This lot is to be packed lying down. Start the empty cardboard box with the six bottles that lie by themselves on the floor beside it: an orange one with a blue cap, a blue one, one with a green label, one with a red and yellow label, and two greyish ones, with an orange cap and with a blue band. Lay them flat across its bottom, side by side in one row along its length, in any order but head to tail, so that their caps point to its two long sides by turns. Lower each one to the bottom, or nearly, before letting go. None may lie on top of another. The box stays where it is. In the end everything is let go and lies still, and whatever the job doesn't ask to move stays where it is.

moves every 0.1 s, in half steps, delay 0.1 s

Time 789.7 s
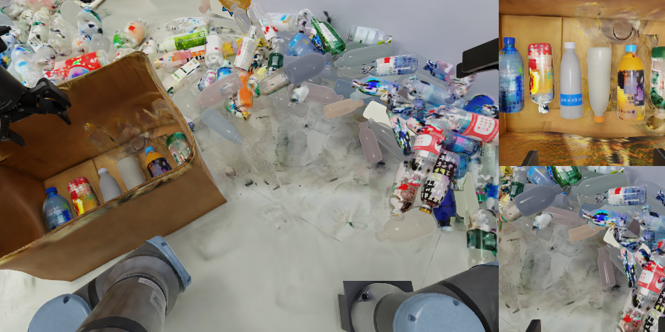C567 R590584328499590543600500502087 L400621322500600500586500551087

hold
hold
hold
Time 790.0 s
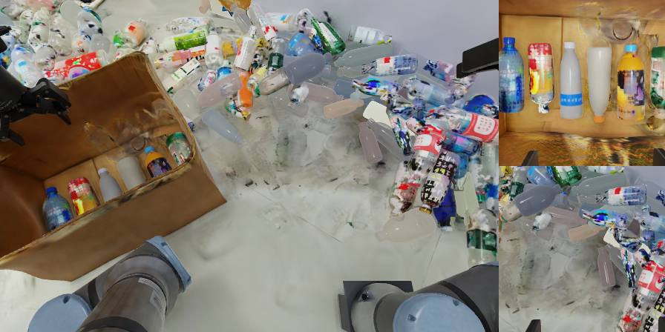C567 R590584328499590543600500502087 L400621322500600500586500551087

done
